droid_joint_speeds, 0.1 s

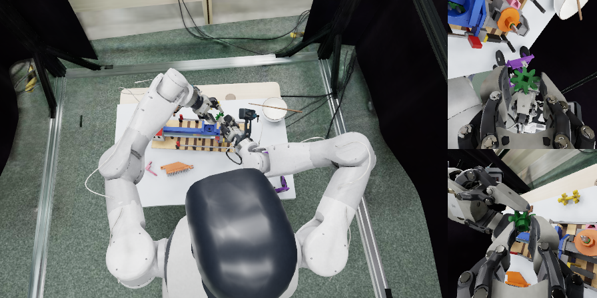R joints 11 -60 -45 -116 66 6 -53, 500 -7 207, 85 48 -22, 20 -69 -70, 17. L joints 19 -74 -24 -52 -34 52 -70, 520 8 203, -11 -65 -75, 52 -68 52, 39. Camera 9 16 1235, 33 -2 -94, -5 -100 0

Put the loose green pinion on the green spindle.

[0.01, 0.00, -0.01, 0.00, -0.01, 0.00, 0.02, 1.00, 0.00, 0.00, 0.00, 0.00, 0.00, 0.00, 0.00, 1.00]
